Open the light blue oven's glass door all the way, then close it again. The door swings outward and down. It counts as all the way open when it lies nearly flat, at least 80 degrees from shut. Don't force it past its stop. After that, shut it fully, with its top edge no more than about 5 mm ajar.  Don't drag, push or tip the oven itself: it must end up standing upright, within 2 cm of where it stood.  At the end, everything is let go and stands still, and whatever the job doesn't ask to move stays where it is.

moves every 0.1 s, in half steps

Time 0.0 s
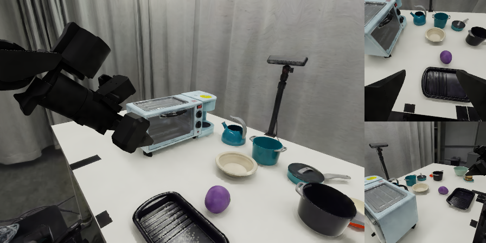C522 R476549345552566554572500431087

R503502514503500503500
R506504525508502507500
R509506549516502515494
R513506569523502520494
R518510592528502527492
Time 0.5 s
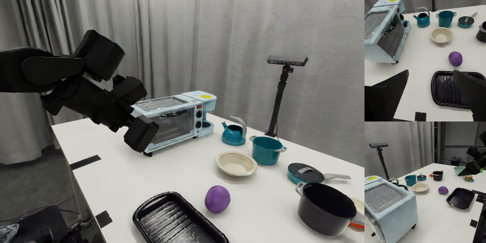C522 R479552356546565560569516430078

R522512608532504532500
R523512616534504534490
R523512616536506533500
R523512616536506533490
R523512616536504535500
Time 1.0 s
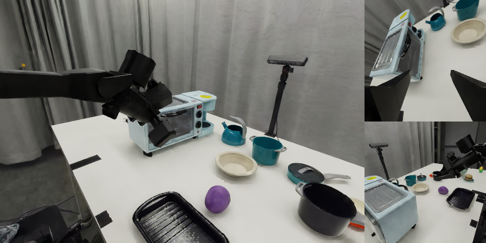C522 R485556384532556576555554437062

R523512616536504535490
R523512614536504533500
R519510598531504528493
R516506584526502525500
R513504559518502517495
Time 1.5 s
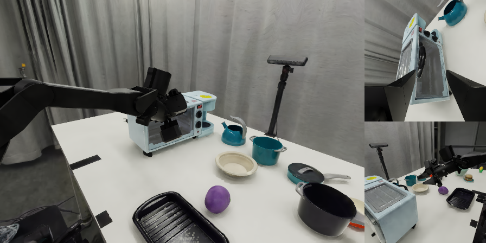C522 R490560409523542588535580452052

R509502541513502512500
R504498518508502507500
R499498506
R498500500
hold
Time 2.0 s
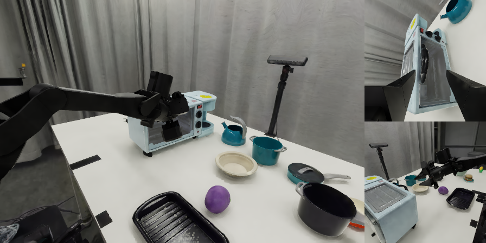C522 R491561413523539589531584455052

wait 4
R503502514500498498500
R506502525
R510512547498496500495
R514518563498496500495
R516520562500496500494
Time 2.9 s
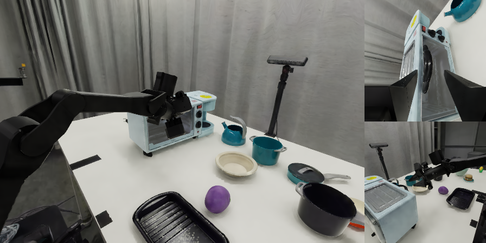C522 R493563423520539590533583456045

R512518557
R510514545500498500495
R508512535
R506512529500500500495
R506512527
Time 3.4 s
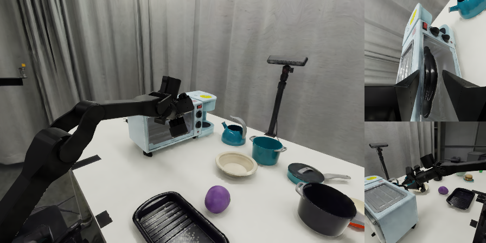C522 R495567433519539590534583456037

R505506515500500500495
R501502506500500500490
R500502500500500500495
R500502500500500500490
R500502500500500500490
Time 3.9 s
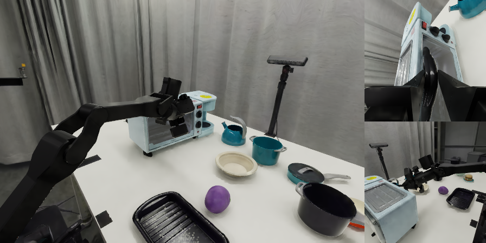C522 R496568434519539590534583456020

R500498500500500500490
R500502500498500500491
R500500500500500500495
R500502500500500500492
R502504500500500500495
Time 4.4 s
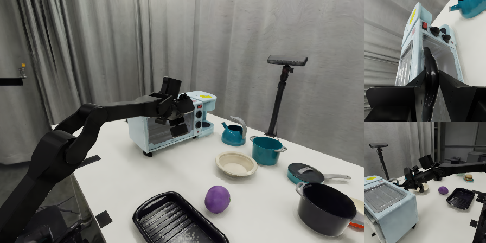C522 R495568434519539590534583456017

R500502500500500500495
R500502500500500500505
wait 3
R505504493
R510504488
R518510478502504500500
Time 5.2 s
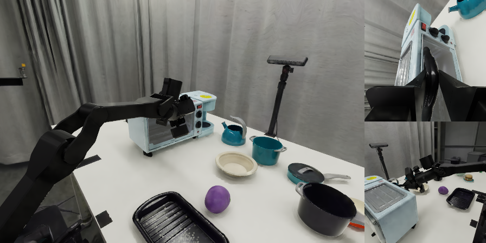C522 R497568433520539590534584457017

R526516470502506498500
R532524460503506497500
R537530455503508495500
R539540453503508495500
R536546457502508498500
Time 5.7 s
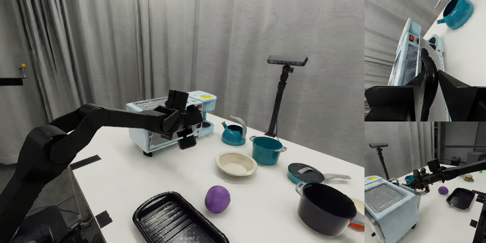C522 R505574422526535590534584458018

R533548462502508498500
R529554465501508496500
R523550473502506498500
R516542480502506498500
R506522490502504498514
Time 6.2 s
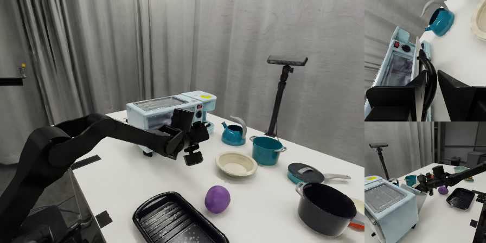C522 R511585414533533589533584457019

R497508497500500500509
R491498488496496501510
R492490475496496499500
R478484464487492497516
R466472458483488496507
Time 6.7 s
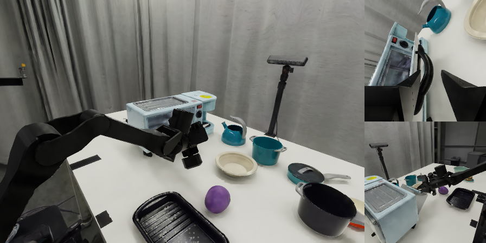C522 R508584409529538588536581453038

R444464461476484495515
R429464466472484494508
R420484470470482494506
R419502468472482494500
R441524494476486495500
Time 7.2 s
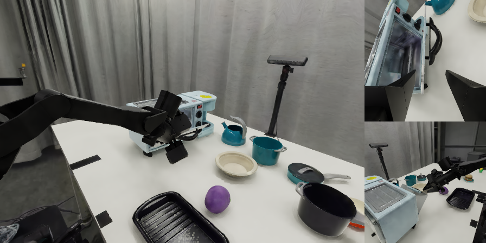C522 R491580401518557580548566442050

R464532522483490496500
R485540524487492497500
R500546508489492496500
R509550494487490495500
R510550490484488493500
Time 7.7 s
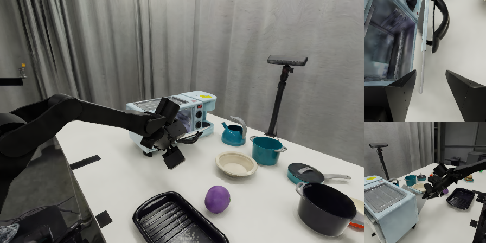C522 R488591403513566574555557439050

R505546495482486492508
R500544500482484494508
R497538503487488495508
R497536503491490496500
R497524505493492495500
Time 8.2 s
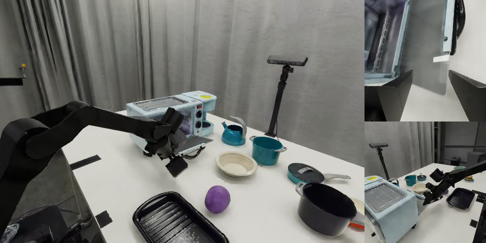C522 R487602402508575566564547439060

R495514507491492498500
R497502505496496499500
R501498504
R500496502
R500496502
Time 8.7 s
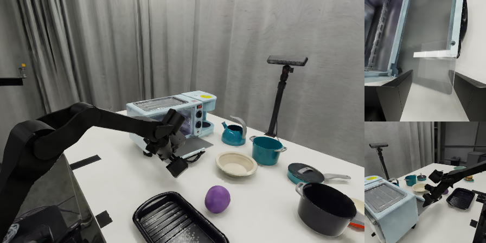C522 R487604403507577564566544440060

hold
R500496502
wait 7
R500488500
R500476500502502500500
R500464502504504501495
R500460500505506503495
R500446502509510502490
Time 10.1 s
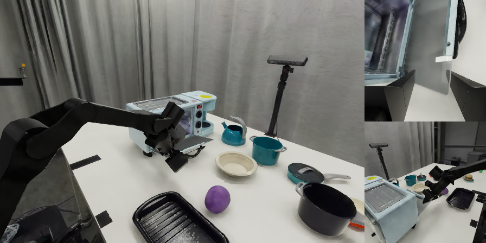C522 R487596403509575566564547439053

R497434507511512502490
R491430514513516501490
R484430522516518500490
R474440530516522499490
R469446537515524495490
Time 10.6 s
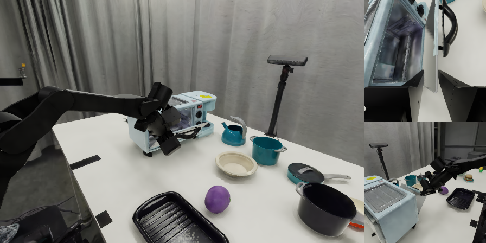C522 R484579409520566573555554436027

R464458543510520492500
R464468543506514490493
R471472537502508491507
R478476529500506492500
R485478518499504494500
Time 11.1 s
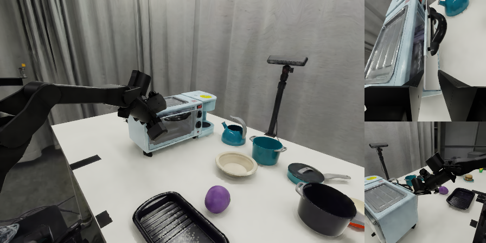C522 R476571418532561573554552433023

R492476510499504496500
R493474497
R494474489
R496486491
R499496496
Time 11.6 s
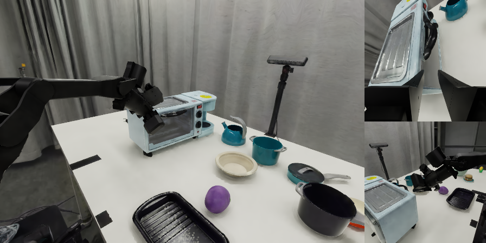C522 R474566418533560572553551433023

hold
R502504500
hold
R502504500
hold
R499498488500500500507
R501494477500500500507
R501488459502500502520
R501486449505498503515
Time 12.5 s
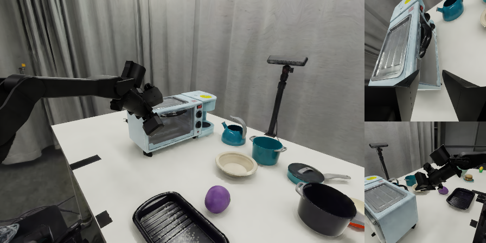C522 R475564412533560573552552433044

R504490442511496512525
R504490442518496519515
R506492445521496522524
R507494449521496520512
R506496464518496515515
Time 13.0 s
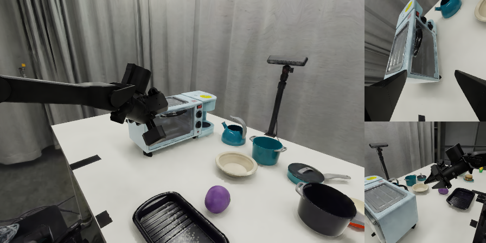C522 R477562398523553582545569443081

R505498474513498512505
R501498487506498507505
R501500496
hold
hold
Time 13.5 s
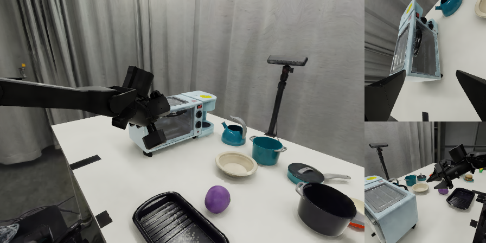C522 R477562396521550584542573446086

hold
hold
hold
hold
hold
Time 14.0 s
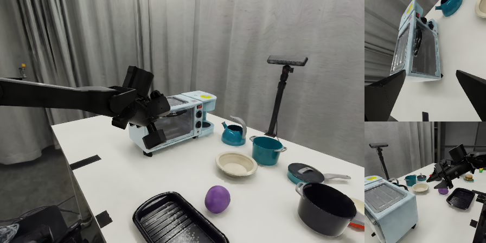C522 R477561396521550584542573446086

hold
hold
hold
hold
hold
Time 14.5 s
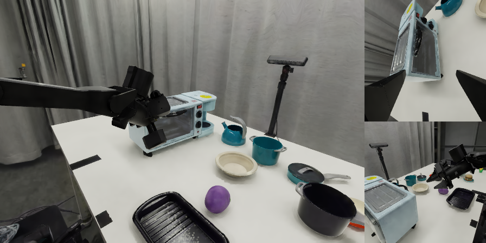C522 R477561396521550584542573446086

hold
hold
hold
hold
hold
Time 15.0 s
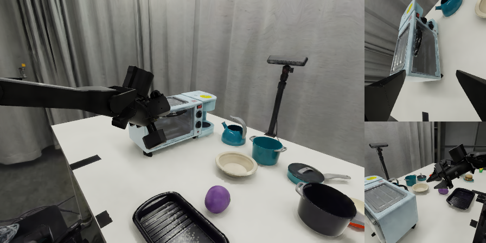C522 R477561396521550584542573446086

done
